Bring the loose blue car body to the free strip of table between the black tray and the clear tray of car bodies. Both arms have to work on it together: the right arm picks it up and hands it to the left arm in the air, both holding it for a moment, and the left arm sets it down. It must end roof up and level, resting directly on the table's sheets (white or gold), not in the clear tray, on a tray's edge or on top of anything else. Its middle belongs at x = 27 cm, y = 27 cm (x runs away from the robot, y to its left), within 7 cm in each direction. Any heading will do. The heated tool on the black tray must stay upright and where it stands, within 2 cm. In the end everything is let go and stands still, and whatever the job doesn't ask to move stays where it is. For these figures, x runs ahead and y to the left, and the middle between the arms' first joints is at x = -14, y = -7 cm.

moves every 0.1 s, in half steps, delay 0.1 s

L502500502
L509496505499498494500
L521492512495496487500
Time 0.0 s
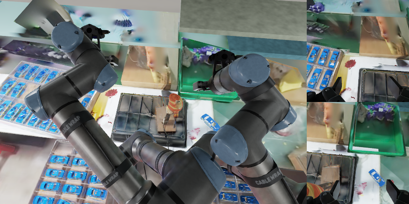C559 R555642350502589546600498500087 L444638379501587550600500498087

L536488522492492479500
L553482532487488470500
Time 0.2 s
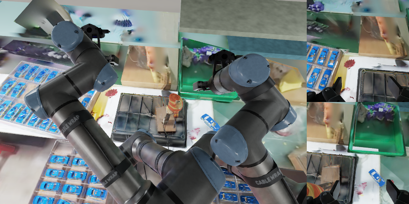C559 R555642350502589546600498500087 L445638380503587549600497499087

L570480540482484464500
L585478548477480459500
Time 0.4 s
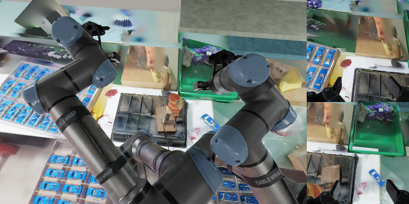C559 R555642350502589546600498500087 L448637382507588547600491502087

L600476554471478454500
L616476558465474452500
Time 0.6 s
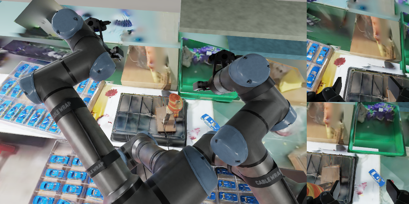C559 R555642350502589546600498500087 L453636385513589543598482507087

L632478560459470451500
L646480557451468452500
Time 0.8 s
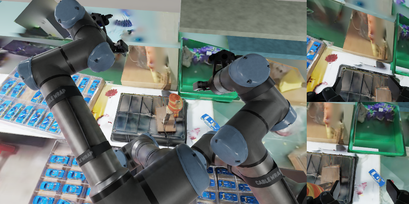C559 R555642350502589546600498500087 L460634389521590537595473514087

L659484555445466455500
L671488552438464459500
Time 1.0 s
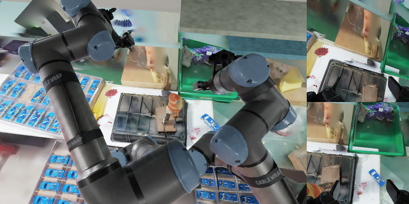C559 R555642350502589546600498500087 L469633392528591530591465523087

L680494545434464464500
L689500538431464470500
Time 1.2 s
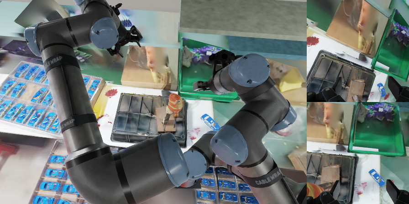C559 R555642350502589546600498500087 L479632395534592520585461535087

L692504528430464478500
L695510519429464486500
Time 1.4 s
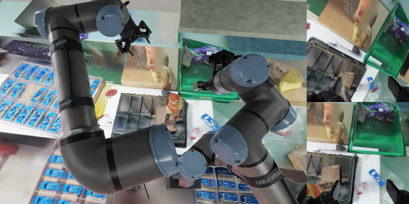C559 R555642350502589546600498500087 L491632398539592509580462546087

L692514508430466492500
L687518500432468498500
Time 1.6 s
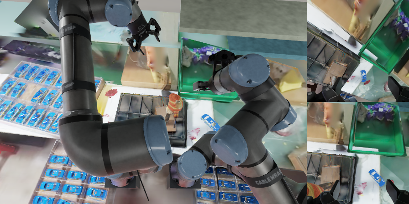C559 R555642350502589546600498500087 L502633399541591499575467558087

L678520493435470503500
L665522485441474507500
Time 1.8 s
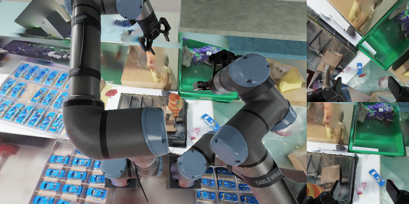C559 R555642350502589546600498500087 L513634399542590488571475566087

L647522481448478510500
L625520478456482511500
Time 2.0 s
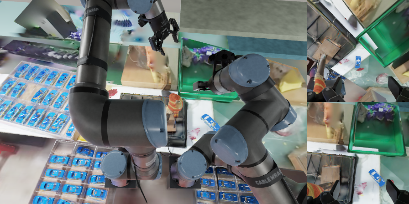C559 R555642350502589546600498500087 L523635398542589480567485573087

L601518480467484510500
L574514485475488509500
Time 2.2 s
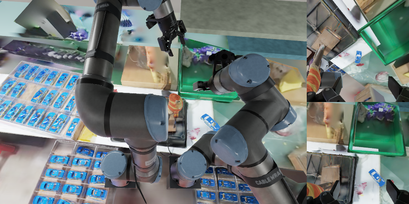C559 R555642350502589546600498500087 L530637396540588474565493576087

L548508489485492506500
L527504493492496503500
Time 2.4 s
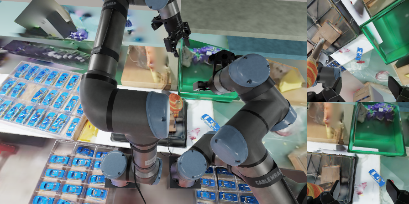C559 R555642350502589546600498500087 L534637396540587470563498578087

L514502498
L508502499
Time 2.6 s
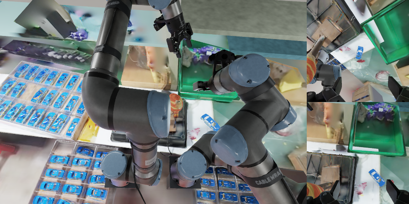C559 R555642350502589546600498500087 L536638395539587469562499578087

L504500500
hold
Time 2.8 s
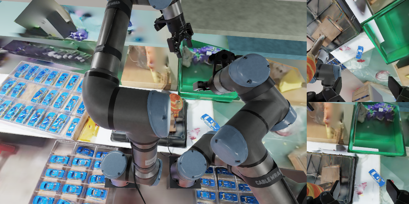C559 R555642350502589546600498500087 L536638395539587469562500578087

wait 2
R500502502500504502500
R500510504497512506500
R501524510495528509500
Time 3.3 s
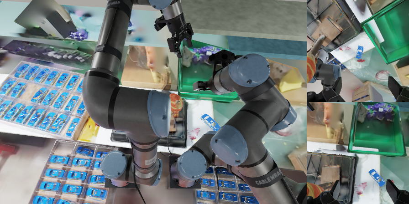C559 R555642350502589546600498499087 L536638395539587469562500578087

R504542517490546517500
R507562523485566522500
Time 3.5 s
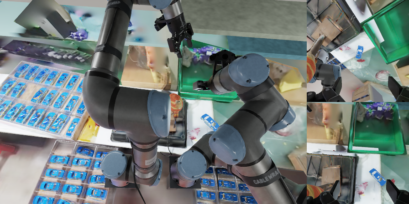C559 R555644350503589545600500493087 L536638395539587469562500578087

R515580530482584530500
R526598533482602536500
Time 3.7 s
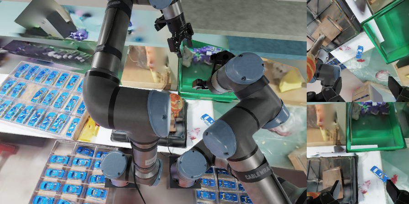C559 R556648352504591541598505479087 L536638395539587469562500578087

R538616537479618542500
R554632537479630546500
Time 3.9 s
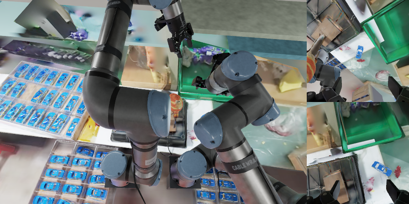C559 R557653354506593537590511458087 L536638395539587469562500578087

R569646532478640548500
R584656526480648550500
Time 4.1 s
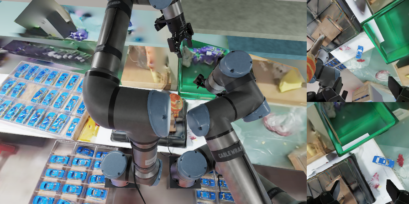C559 R560661356506595531573517434087 L536638395539587469562500578087

R597662515480654552500
R606666502482656552500
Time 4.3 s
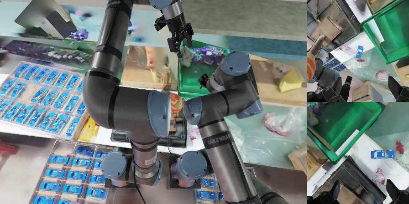C559 R565671358504597525547520414087 L536638395539587469562500578087

R610666487482656550500
R610662473482652548500
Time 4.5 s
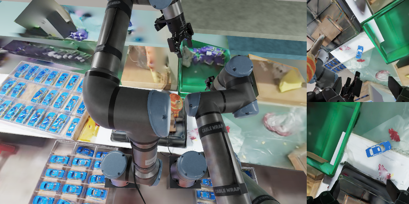C559 R572681358501598520515520403087 L536638395539587469562500578087

R605652460485644547500
R596640453485634543500
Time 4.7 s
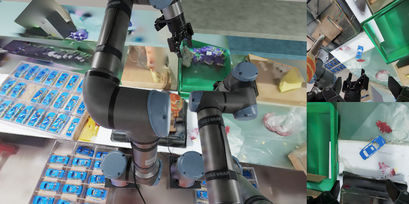C559 R578690357497599517482516403087 L536638395539587469562500578087

R584624449487620539500
R572606450490602533500
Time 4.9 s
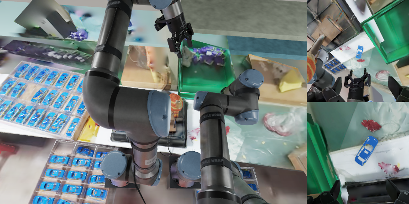C559 R584698354493599515455511412087 L536638395539587469562500578087

R556586454491584527500
R540562464494560519500
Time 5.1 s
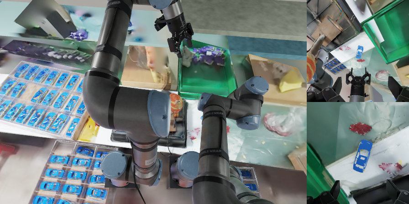C559 R588705351489598515437505423087 L536638395539587469562500578087

R525540475496538514500
R514524485497522508500
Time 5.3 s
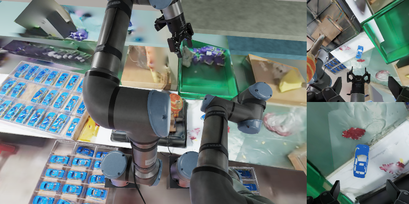C559 R591708349487598516428502431087 L536638395539587469562500578087

R507514493500512504500
R502508496500506502500
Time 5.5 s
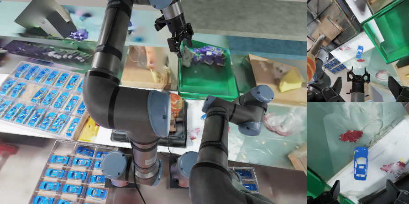C559 R591709348487598516426501433087 L536638395539587469562500578087

R502504498
hold
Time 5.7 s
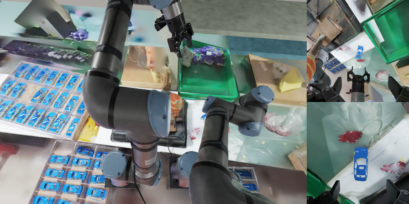C559 R591709348486598516425500434087 L536638395539587469562500578087

hold
hold
R500514500500500500488
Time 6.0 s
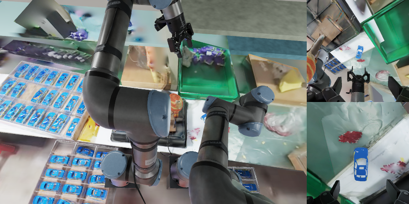C559 R591709348486598516424500434087 L536638395539587469562500578087

R500526500500500500488
R498536500500500500488
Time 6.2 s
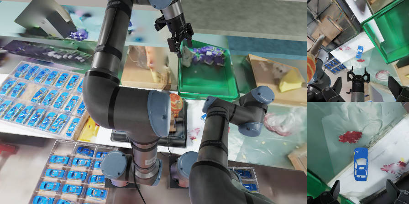C559 R592710348486598516424500434087 L536638395539587469562500578087

R498544500
R498548500
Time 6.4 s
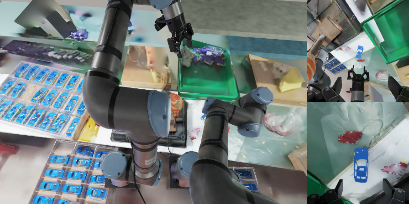C559 R592712348486598516424500435075 L536638395539587469562500578087

R498550500
R498542500
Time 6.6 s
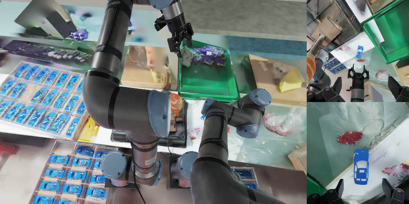C559 R592715348486598516424500435075 L536638395539587469562500578087

R498542500
R498542500
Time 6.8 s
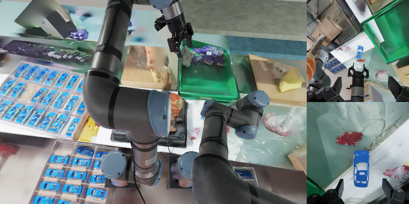C559 R591718348486598516424500435075 L536638395539587469562500578087

R498546500
R498548500
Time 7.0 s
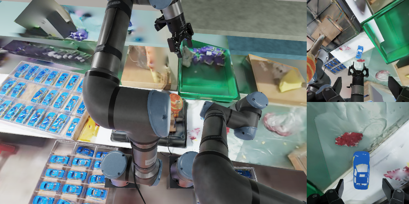C559 R591720348486598516424500435075 L536638395539587469562500578087

R498550502
R498550502
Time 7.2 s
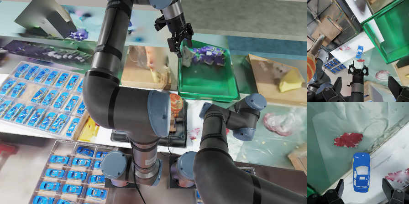C559 R591723348486598516424500435075 L536638395539587469562500578087

R498542502
R498542500
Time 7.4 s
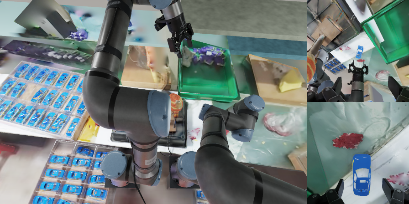C559 R591726348486598516424500435075 L536638395539587469562500578087

R498544500
R498546500
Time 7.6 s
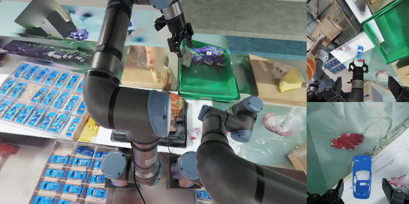C559 R591729348486598516424500435075 L536638395539587469562500578087

R498548500
R498550500
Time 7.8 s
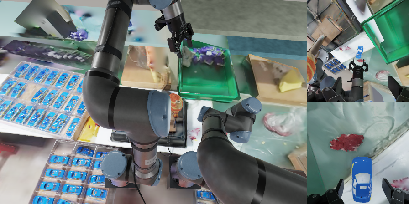C559 R591731348486598516424500435075 L536638395539587469562500578087

R498550500
R498542500
